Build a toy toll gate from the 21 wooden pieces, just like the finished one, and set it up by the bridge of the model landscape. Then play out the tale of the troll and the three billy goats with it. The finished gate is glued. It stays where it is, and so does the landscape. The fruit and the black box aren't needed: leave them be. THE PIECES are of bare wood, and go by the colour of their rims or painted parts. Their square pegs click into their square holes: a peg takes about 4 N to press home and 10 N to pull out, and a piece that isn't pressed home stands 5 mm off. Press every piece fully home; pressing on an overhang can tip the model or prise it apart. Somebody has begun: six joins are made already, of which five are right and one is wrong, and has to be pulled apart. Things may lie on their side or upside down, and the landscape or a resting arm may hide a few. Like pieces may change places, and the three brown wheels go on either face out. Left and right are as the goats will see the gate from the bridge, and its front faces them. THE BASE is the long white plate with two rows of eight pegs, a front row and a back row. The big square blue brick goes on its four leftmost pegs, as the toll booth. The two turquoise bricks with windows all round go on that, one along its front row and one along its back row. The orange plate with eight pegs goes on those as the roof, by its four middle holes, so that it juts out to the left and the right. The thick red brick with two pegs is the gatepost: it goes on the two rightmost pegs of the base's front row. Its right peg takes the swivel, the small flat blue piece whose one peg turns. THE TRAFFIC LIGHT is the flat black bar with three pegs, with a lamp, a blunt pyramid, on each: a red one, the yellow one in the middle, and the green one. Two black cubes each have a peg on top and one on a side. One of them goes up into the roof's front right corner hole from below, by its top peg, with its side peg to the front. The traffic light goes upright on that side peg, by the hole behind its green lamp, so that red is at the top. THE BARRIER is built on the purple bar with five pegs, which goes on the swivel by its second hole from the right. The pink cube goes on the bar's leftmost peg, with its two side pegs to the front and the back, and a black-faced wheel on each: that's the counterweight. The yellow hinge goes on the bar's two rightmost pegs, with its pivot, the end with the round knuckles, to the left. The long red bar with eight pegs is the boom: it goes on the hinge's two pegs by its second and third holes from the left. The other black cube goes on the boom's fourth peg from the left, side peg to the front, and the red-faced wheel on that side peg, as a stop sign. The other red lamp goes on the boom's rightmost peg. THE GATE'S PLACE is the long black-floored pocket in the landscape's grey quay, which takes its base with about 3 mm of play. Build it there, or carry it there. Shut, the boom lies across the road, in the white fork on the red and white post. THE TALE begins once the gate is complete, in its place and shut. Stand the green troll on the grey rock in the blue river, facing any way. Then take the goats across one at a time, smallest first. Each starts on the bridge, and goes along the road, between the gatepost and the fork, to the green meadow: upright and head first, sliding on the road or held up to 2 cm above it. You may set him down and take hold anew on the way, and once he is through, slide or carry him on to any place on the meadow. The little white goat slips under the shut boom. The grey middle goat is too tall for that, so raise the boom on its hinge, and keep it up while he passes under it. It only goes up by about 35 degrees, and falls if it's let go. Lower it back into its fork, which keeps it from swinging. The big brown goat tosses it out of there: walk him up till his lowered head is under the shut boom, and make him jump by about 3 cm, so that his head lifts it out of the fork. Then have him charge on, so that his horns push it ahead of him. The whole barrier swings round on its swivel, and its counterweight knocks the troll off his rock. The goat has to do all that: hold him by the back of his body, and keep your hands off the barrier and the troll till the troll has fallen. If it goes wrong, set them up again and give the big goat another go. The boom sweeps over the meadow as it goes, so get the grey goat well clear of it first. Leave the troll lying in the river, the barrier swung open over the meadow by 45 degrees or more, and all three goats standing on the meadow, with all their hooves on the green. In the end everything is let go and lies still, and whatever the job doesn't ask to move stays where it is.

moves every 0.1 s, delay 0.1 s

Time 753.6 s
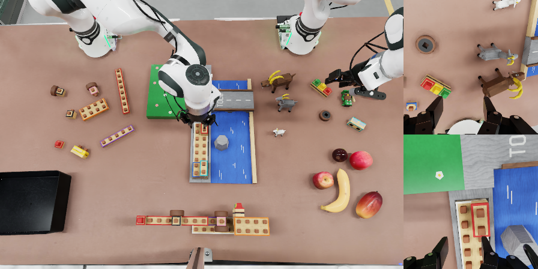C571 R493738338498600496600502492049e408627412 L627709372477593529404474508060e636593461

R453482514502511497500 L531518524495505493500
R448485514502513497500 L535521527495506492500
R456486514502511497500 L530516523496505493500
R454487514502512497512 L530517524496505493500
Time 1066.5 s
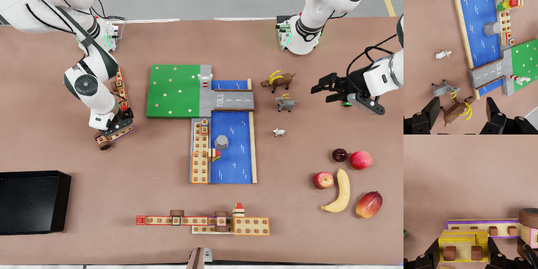C571 R411751343499600500414499449063e361606415 L596682343456588519415453521068e638595447

R504503497
R504503497
R504503497
R503503498
R502502499
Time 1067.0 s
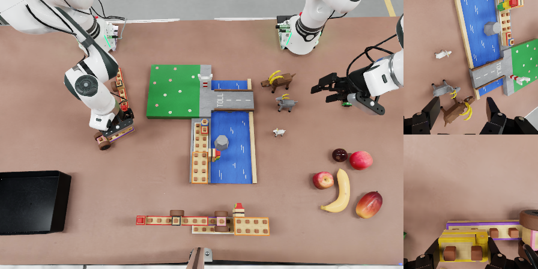C571 R411751343499600499414499449063e361606415 L596682343456588519415453521068e638595447

hold
hold
hold
R500500500
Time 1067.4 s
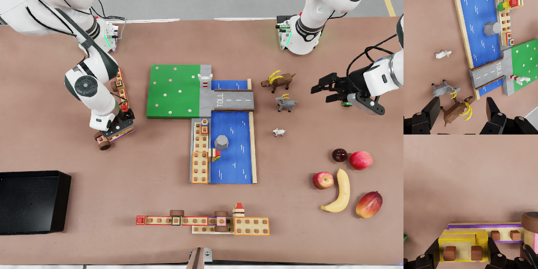C571 R412752342500600499414500449063e360607414 L596682343456588519415453521068e638595447

R500501500
hold
R500502500
R500502500
R500502500
hold
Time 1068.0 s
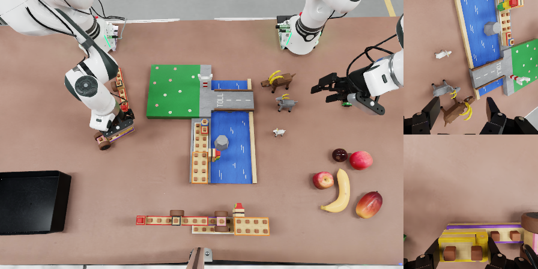C571 R412752342500600498414500449063e360607414 L596682343456588519415453521068e638595447

hold
R500501500
hold
R500501500
hold
hold
R500501500
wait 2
R500501500
R500501499
R500502499
R501502499
R501503500
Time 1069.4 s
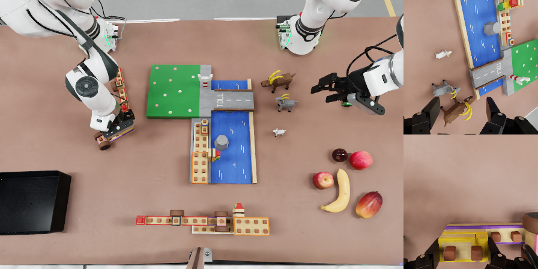C571 R412753342500600499414499449063e360607413 L596682343456588519415453521068e638595447

R501504500
R500504499
R500503499
R500502499
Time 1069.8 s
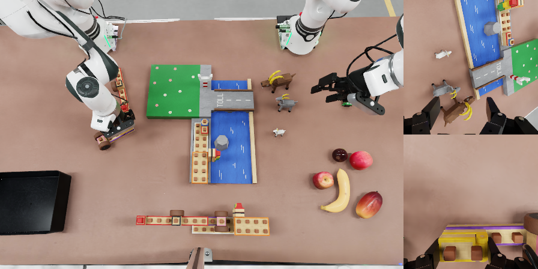C571 R412754342500600498414499449063e360608412 L596682343456588519415453521068e638595447

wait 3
R500503502
R500505504502500500490
R499507506
R499510508503500499490
R499512510504500499490
R499514512504500499490
R499516513505499499490
R499518515505499499490
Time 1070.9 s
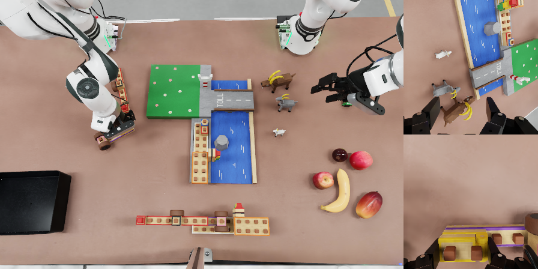C571 R412755342501600499414500449063e360608412 L596682343456588519415453521068e638595447

R499516515505499499490
R499515515504499499490
R499508510503499500490
R499501504501499500490
R499501504
R499501505
R499501505
R499501505
R499501505
R499501505
R499501505
R499501505
R499501505
R499501505
R499501505
R499501505
R499501505
R499494505
R499486505
R500479505
R500472505
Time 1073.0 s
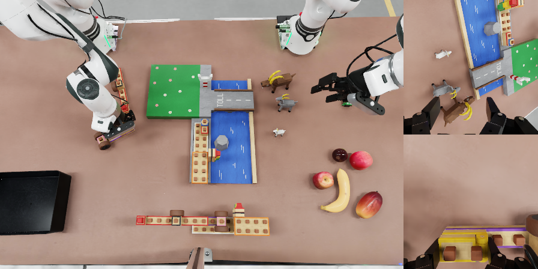C571 R412755343501600499414501449063e360608412 L596682343456588519415453521068e638595447

R501467505
R502463505
R514459507500494502490
R526457508500490502490
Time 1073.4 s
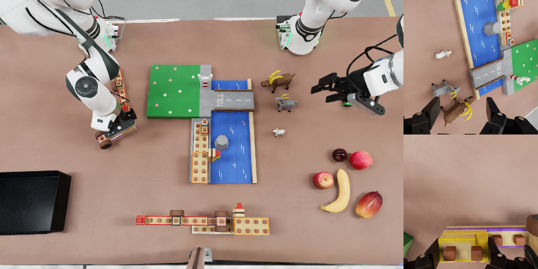C571 R416749342503600499414502448063e360607414 L596682343456588519415453521068e638595447

R535459510500486502490
R538462510501485502490
R539466510501484502490
R527474509501488502490e517492515
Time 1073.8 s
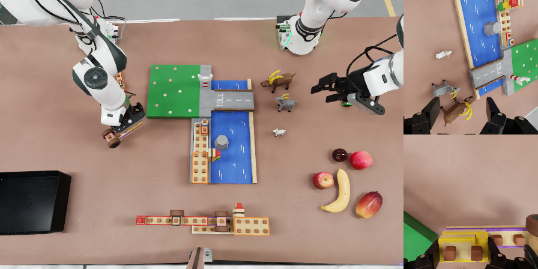C571 R428741344502600499422501437063e364605417 L596682343456588519415453521068e638595447

R529476508501488502490e517494512
R531476508501486502490
R536474508501484502490
R528477506502487501490
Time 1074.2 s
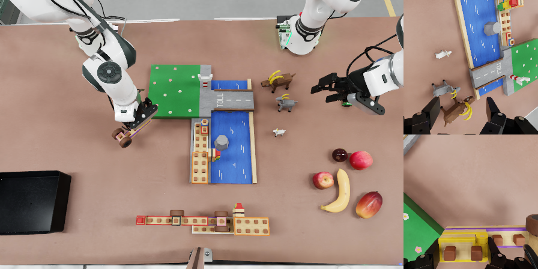C571 R437737345502600498430500429063e367605417 L596682343456588519415453521068e638595447

R531478506502486501490
R534480506502485500490
R540480507502483500490
R545480507502481500490
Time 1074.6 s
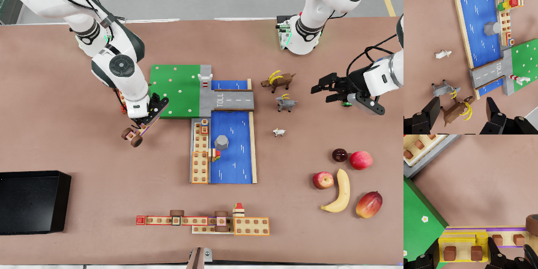C571 R447732346501600498440499420063e370605417 L596682343456588519415453521068e638595447

R547480506502480501490
R547480505502480501490e516511488
R547481504502480501490e518512487
R547481503501480501490
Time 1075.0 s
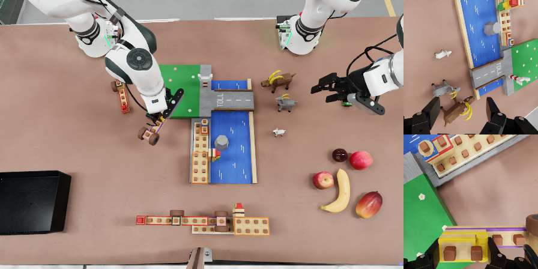C571 R461728349502600498455499411063e374608414 L596682343456588519415453521068e638595447

R546481502501480501490
R533485501501485501490
R533486500502486501490
R535486500501485501490
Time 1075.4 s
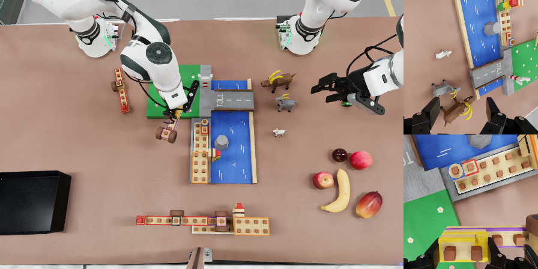C571 R474725350502600498470499405063e379612411 L596682343456588519415453521068e638595447

R541485500501483501490
R534486501501487501490
R535491501501488501490
R532495500501488501490
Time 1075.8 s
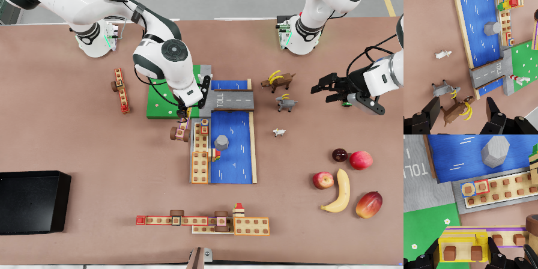C571 R485723351502600498482499402063e384616407 L596682343456588519415453521068e638595447

R531497500501488501490e524517493
R527497500502489501490e522515495
R519499499501492501490
R512500500501494501490
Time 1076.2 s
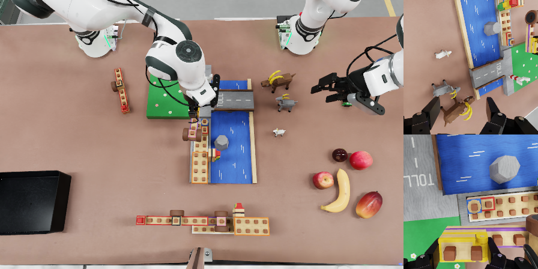C571 R493725351502600498491498400063e390621405 L596682343456588519415453521068e638595447

R507501500501495501490
R504500499501495501490
R503499498501496500490
R504498498501496500490
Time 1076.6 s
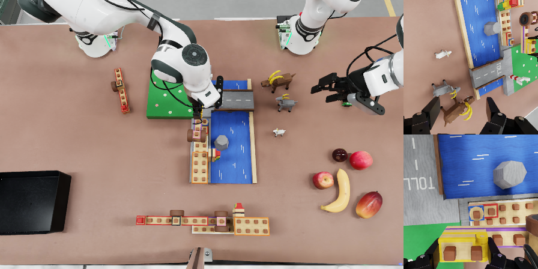C571 R496729352501600499494499400063e393624403 L596682343456588519415453521068e638595447

R504497498500496500490
R505497499500496500490
R505495499500496500490
R505492499500497499490
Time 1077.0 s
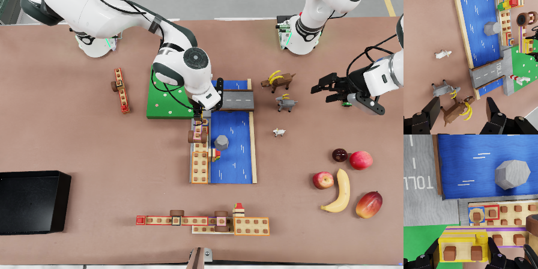C571 R496731352500600499495499400063e394626402 L596682343456588519415453521068e638595447

R504490498500497499490
R503488498
R503488498
R503488498
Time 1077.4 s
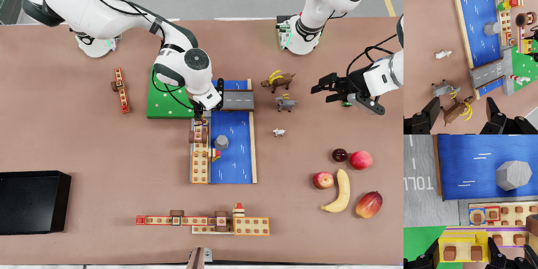C571 R496732351500600499496499400063e394626402 L596682343456588519415453521068e638595447

R502490500
R501492502
R499494504
R498496504
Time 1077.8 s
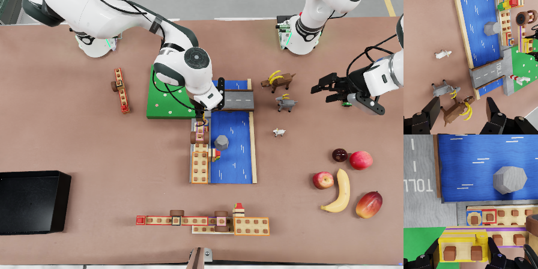C571 R498730350502600499498499400063e394626402 L596682343456588519415453521068e638595447

R497497503
R496498502
R497498501
R497498501
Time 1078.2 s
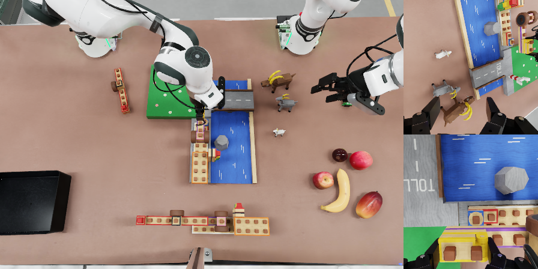C571 R498730351501600499498499400063e394626402 L596682343456588519415453521068e638595447

R498499501
R498499501
R498500501
R499500502
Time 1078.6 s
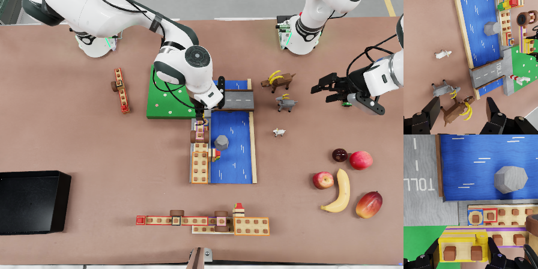C571 R497729351501600499498499400063e394626403 L596682343456588519415453521068e638595447

R499501502
R499501502
R499501502
hold
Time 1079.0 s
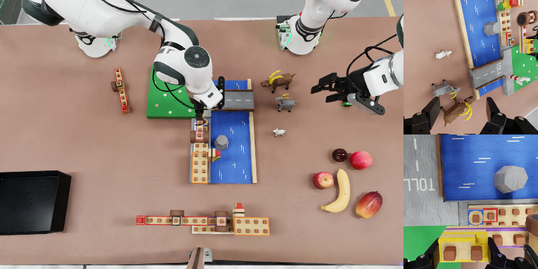C571 R497729351501600500498500400063e394626403 L596682343456588519415453521068e638595447

hold
hold
hold
hold
hold
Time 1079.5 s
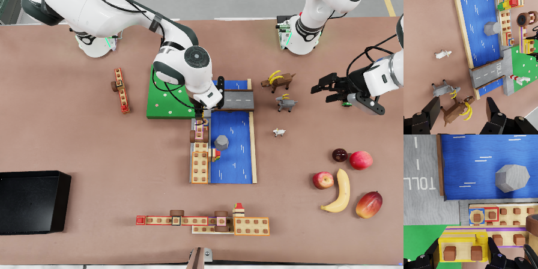C571 R497729351501600500498500400063e394626403 L596682343456588519415453521068e638595447

hold
R506502499
R511505498500501499490
R515507497500502499490
R518508497
R520509496
R518513494
R515516493501503500490
R513517493501503500490
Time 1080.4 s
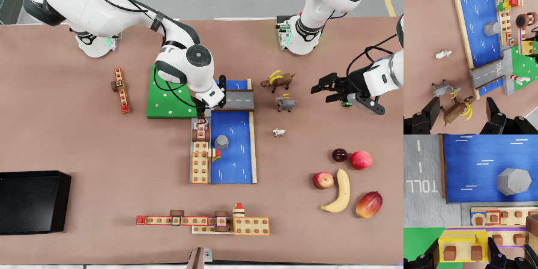C571 R499729352501600500499500400063e395626403 L596682343456588519415453521068e638595447

R512517493500503500490
R511517493500503500490
R511514493
R512511493
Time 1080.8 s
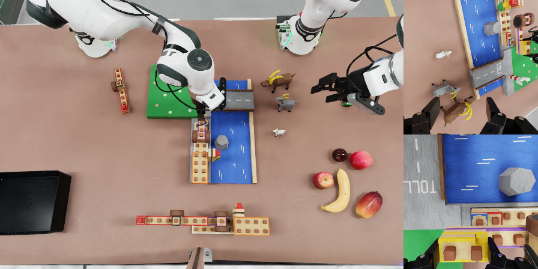C571 R499732352501600501498501400063e396628402 L596682343456588519415453521068e638595447

R512509493499503499490
R512508493499503499490
R512508493499503499490
R512508493499503499490
R511508493
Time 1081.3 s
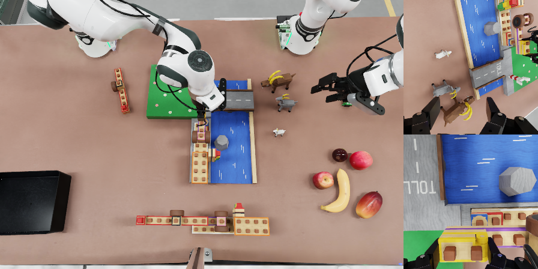C571 R499733352501600501497501400063e396629401 L596682343456588519415453521068e638595447

R509506494
R505504495
R501501496
R499498497
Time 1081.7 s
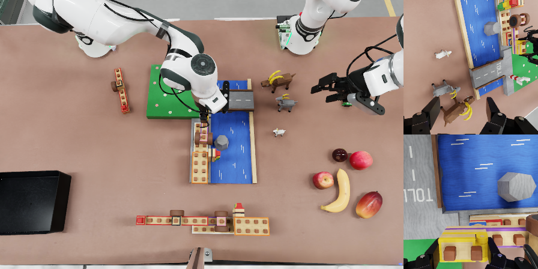C571 R502735351502600502495502400063e398631401 L596682343456588519415453521068e638595447

R497497498
R497498500
R497498501
R497498502
